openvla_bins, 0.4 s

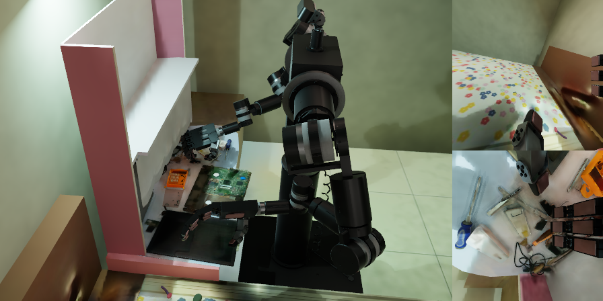R -135 29 2281, -26 96 3, -80 -24 56, 61, tips -26 90 163, -22 154 180, -28 176 156, -25 196 129. L -8 336 1526, -53 66 52, 64 -9 76, 122, tips -34 -91 164, 70 -223 214, 66 -250 188, 62 -267 155. Camera 1361, 0 -83 -56

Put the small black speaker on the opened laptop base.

126 129 127 129 134 132 133 128 128 128 128 128 128 128 128 128 128 128 128 128 128 128 128 128 128 255 128 128 128 128 128 128 128 128 128 128 128 128
